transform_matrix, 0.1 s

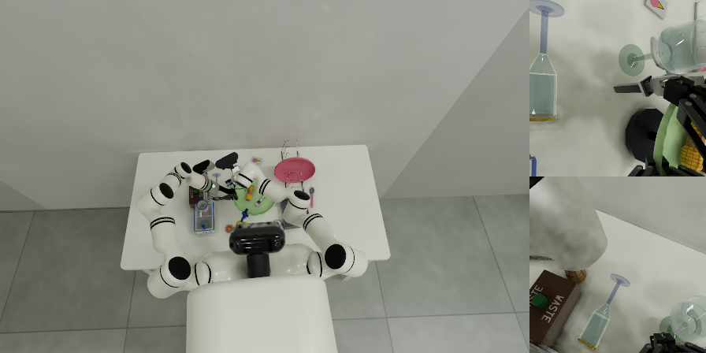R 484 87 139, 43 21 -88, 45 -89 1, 3. L 405 88 114, 0 -55 -84, 1 -84 55, 6. Camera -187 -10 1438, 46 -3 -89, -9 -100 -1
right matrix: 0.779 0.455 0.431 0.484 0.404 -0.891 0.208 0.087 0.478 0.012 -0.878 0.139; gripper: 0.003
left matrix: 1.000 0.006 0.003 0.405 0.007 -0.836 -0.549 0.088 -0.001 0.549 -0.836 0.114; gripper: 0.006

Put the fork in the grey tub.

right matrix: 0.777 0.455 0.436 0.486 0.403 -0.891 0.211 0.087 0.484 0.012 -0.875 0.167; gripper: 0.000
left gripper: 0.000
